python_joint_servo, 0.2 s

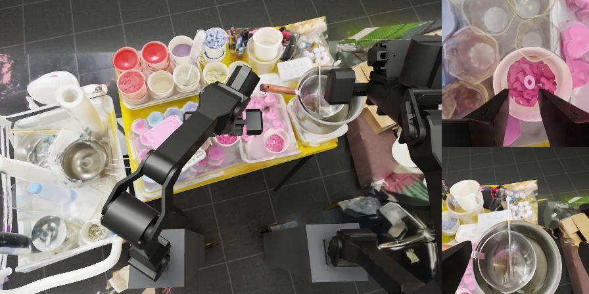R joints 0 69 73 -45 -1 0, 346 -231 290, 76 0 -65, 0 -100 0, 86. L joints -33 103 76 -53 -7 -33, 317 50 82, 20 1 -98, 1 -100 -1, 24. Camera 34 59 820, 30 0 -95, -3 -100 -1
right.servo_j([-0.009, 1.197, 1.282, -0.792, -0.013, -0.004])
right.gripper.move(0.086)
left.servo_j([-0.573, 1.802, 1.326, -0.930, -0.117, -0.573])
left.gripper.move(0.024)

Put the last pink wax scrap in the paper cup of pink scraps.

left.servo_j([-0.409, 1.758, 1.404, -1.139, -0.045, -0.429])
left.gripper.move(0.018)
